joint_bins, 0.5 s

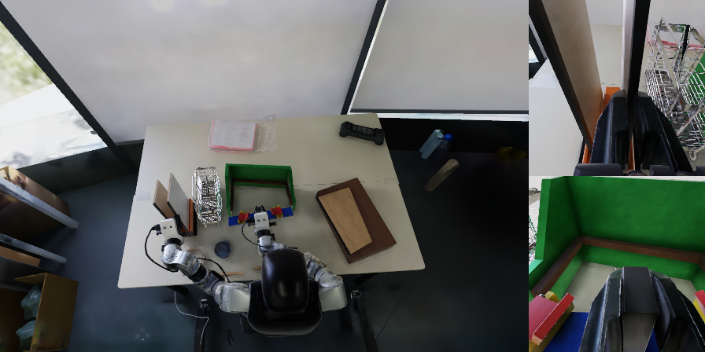R joints -38 1 51 -5 35 26 -64, 339 70 131, 98 12 -16, 13 -99 2, 16. L joints -25 29 55 -23 22 66 -67, 297 369 182, 96 9 -27, 11 -99 3, 6. Camera -99 42 1175, 49 0 -87, -3 -100 -2

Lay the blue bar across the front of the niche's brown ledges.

120 129 121 130 132 134 129 0 131 121 134 138 125 114 129 0
